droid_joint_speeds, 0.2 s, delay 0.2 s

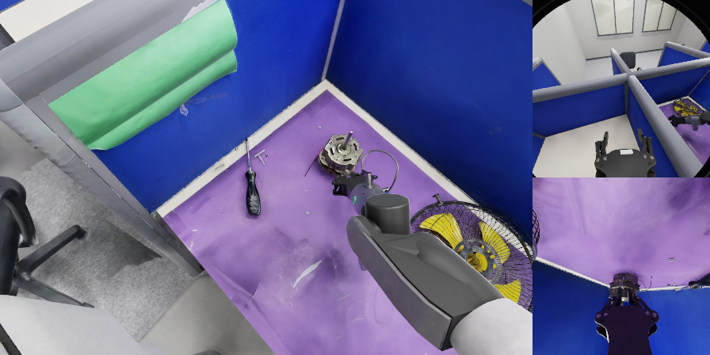R joints 93 23 -127 -86 -76 -16 15, 536 8 67, 50 41 -76, -72 69 -9, 12. L joints -14 109 -13 -86 -84 57 -37, 470 444 530, 77 -27 -58, -34 -94 -3, 70. Camera 189 -52 748, 31 26 -92, 66 -76 1

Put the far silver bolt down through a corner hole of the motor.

[0.08, 0.11, -0.01, -0.16, 0.00, -0.01, 0.03, 0.83, 0.00, 0.00, 0.00, 0.00, 0.00, 0.00, 0.00, 0.00]
